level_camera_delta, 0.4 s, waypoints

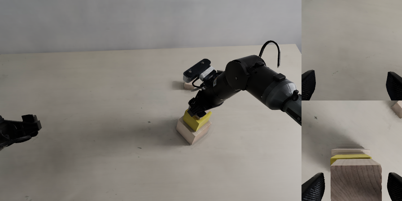R 151 546 331, -19 96 23, 77 0 64, 75. L -355 508 247, -16 71 68, 97 0 24, 86. Camera 726, 0 85 53, 100 0 0

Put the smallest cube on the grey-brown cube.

R503479492505500503501 L500500500500500500499
